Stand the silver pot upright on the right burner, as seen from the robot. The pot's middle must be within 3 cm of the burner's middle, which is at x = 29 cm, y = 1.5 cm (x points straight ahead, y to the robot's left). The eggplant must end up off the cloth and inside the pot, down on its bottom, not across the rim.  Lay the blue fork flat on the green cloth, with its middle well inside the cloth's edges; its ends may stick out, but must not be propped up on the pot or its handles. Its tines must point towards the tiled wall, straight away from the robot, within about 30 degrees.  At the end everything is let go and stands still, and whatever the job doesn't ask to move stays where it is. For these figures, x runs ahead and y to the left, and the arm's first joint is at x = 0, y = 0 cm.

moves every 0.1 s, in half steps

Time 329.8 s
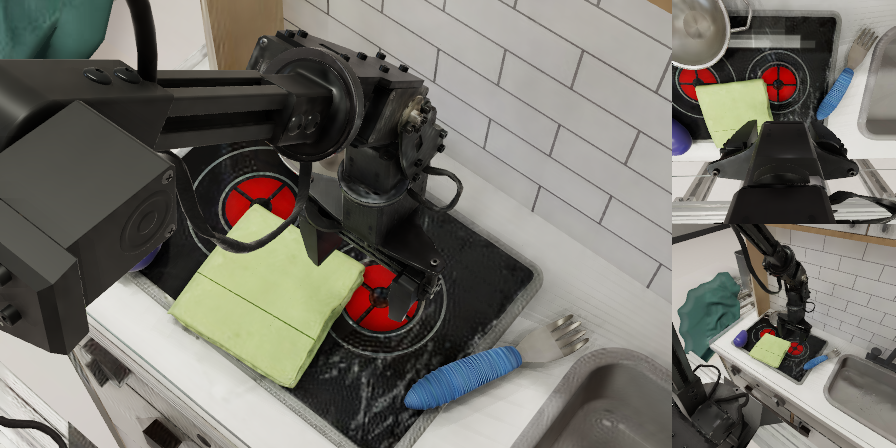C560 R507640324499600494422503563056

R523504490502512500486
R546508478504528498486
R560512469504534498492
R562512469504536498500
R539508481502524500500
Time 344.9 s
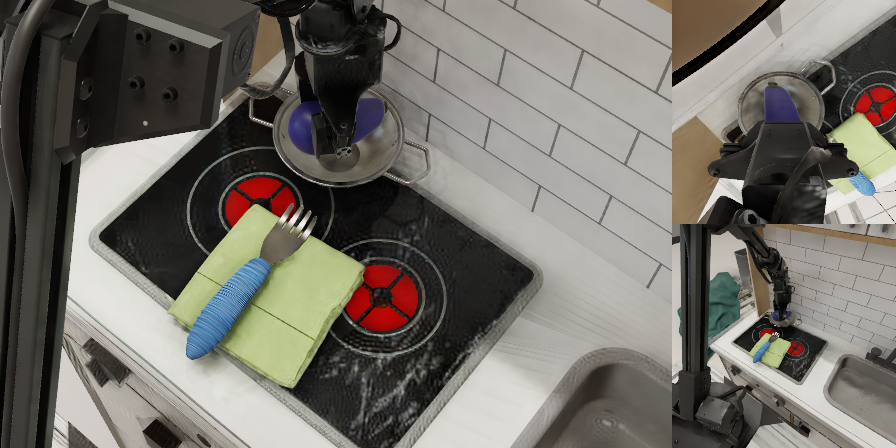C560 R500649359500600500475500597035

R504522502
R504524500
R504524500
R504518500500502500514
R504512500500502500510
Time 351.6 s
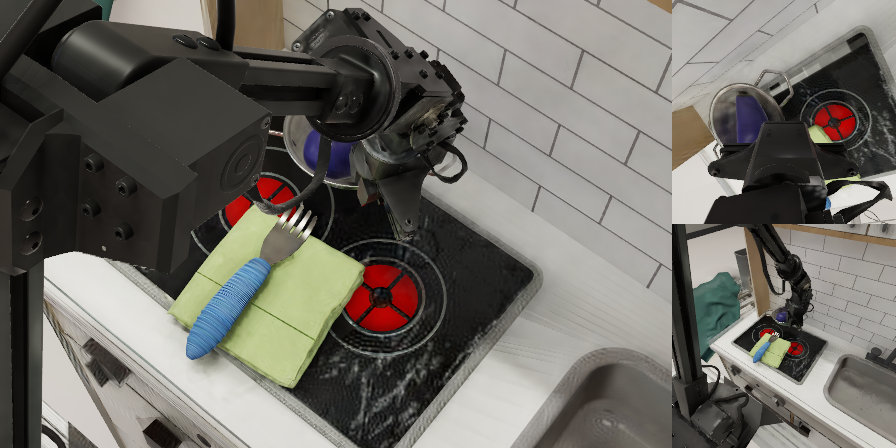C560 R510645343493596526466473590007

R539502443500470502495
R538502445500470502495
R540502445500470502495
R540502445500470502495
R540508445500470502495
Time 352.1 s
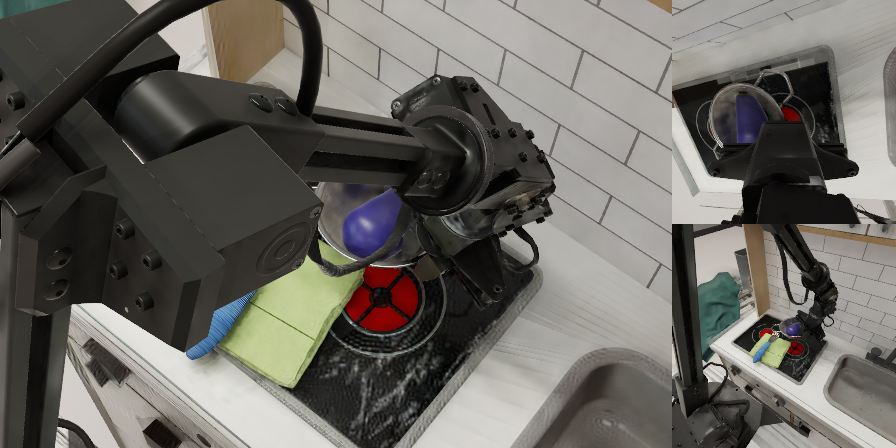C560 R518645330484596522441473576007

R536514449500472502495
R527512466500482502495
R514526479498484502495
R505534490498480502495
R503536490498482502495
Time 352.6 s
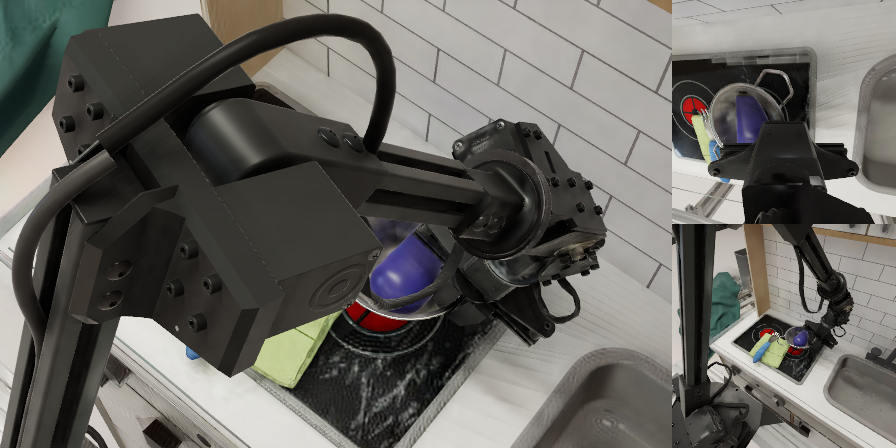C560 R522648325481596520429472565007

R505532492500486502495
R505522494500490500495
R504520496
R504520498
R502522498
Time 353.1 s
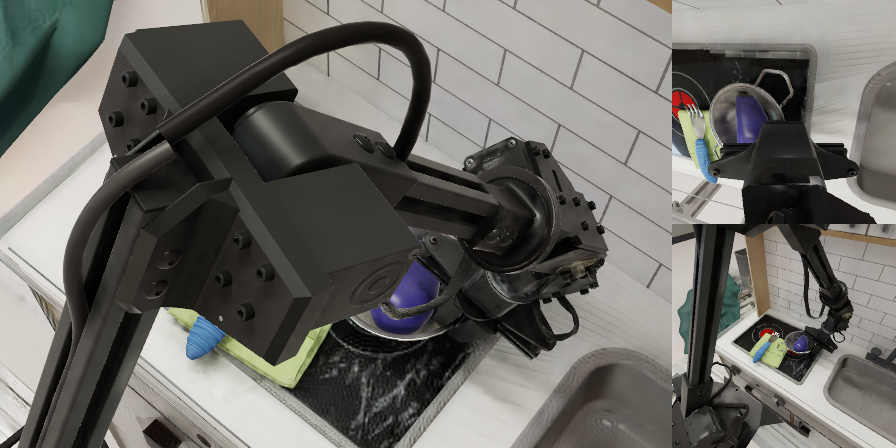C560 R522653324478596518425472559007

R502522498
R502522498
R502516498500500500516
R502514498500500500516
R500514498500500502512
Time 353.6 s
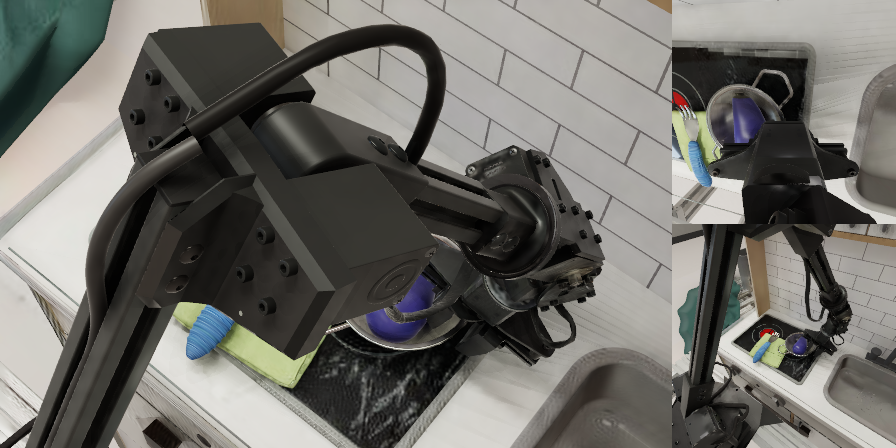C560 R522655323478596517424473559020

R502508500
R502508498
R502508498
R502506498
R502504498
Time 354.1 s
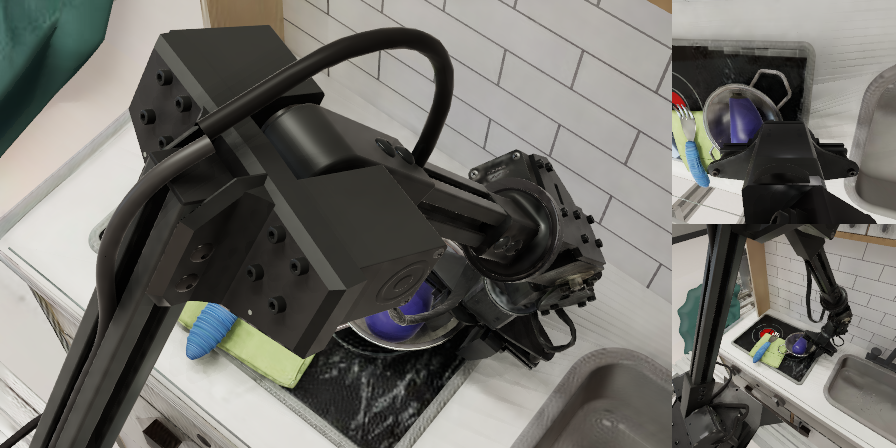C560 R522656323478596517424472558021

hold
hold
hold
R509462493
R517424489
R521400484
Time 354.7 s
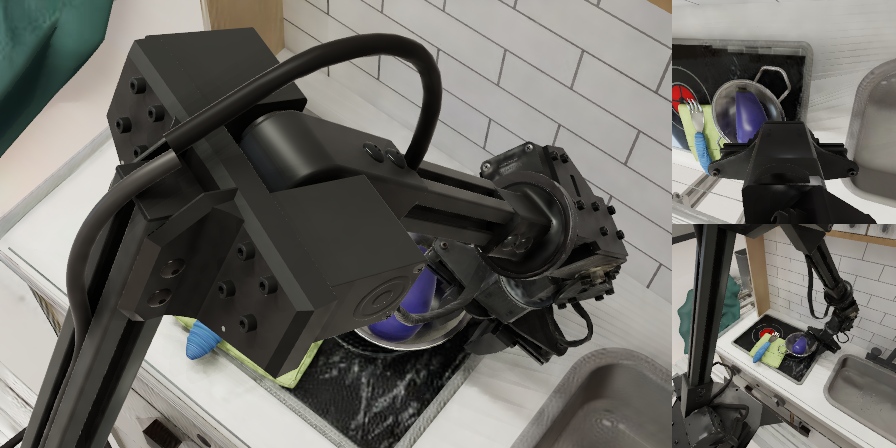C560 R524648322476596517424470558021

R527392484
R517434487
R507474493
R498494496
R496496496
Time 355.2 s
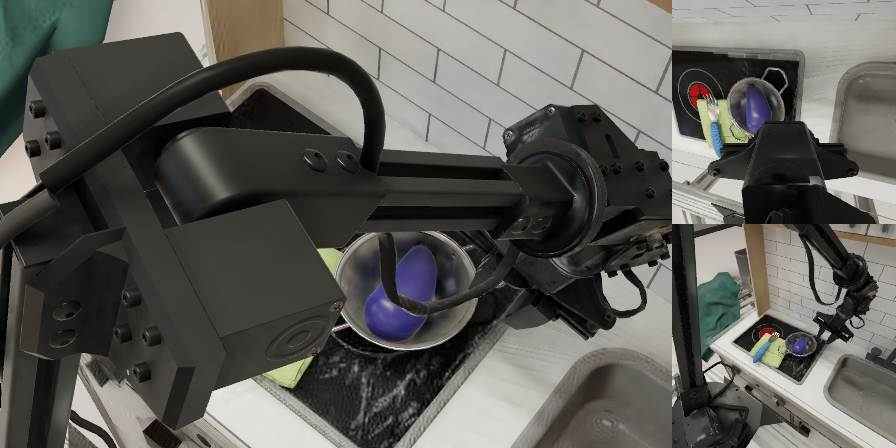C560 R527638321478596519424471558021

R498496496
R498496498
hold
hold
hold
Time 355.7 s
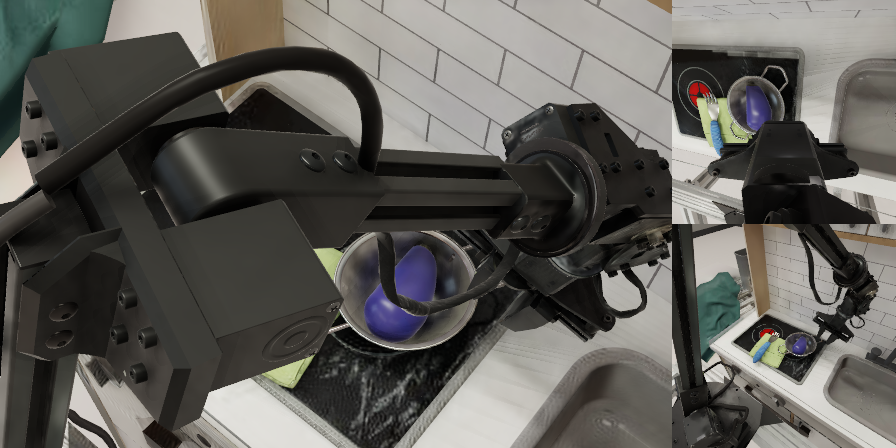C560 R527638320478596518424471559021

hold
hold
hold
hold
hold
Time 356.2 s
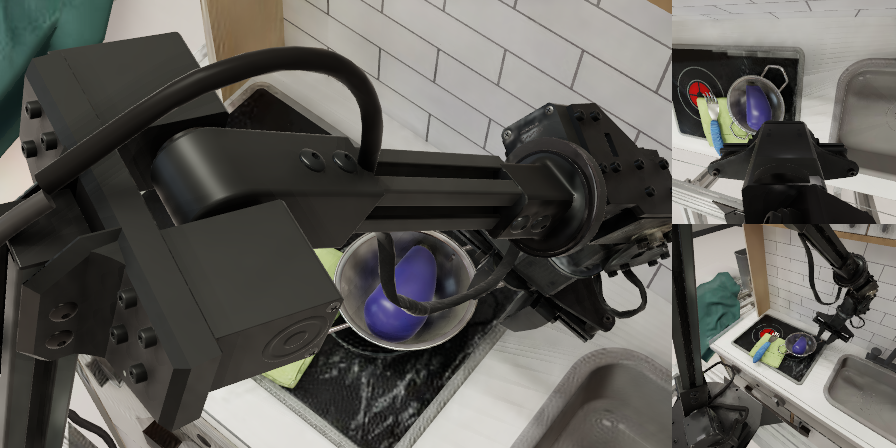C560 R527638320478596518424471559021

hold
hold
hold
hold
hold
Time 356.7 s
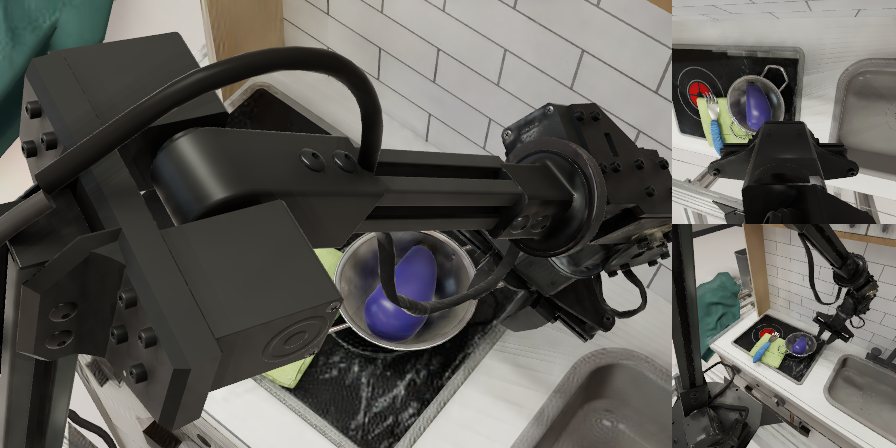C560 R527638320478596518424471559021

done
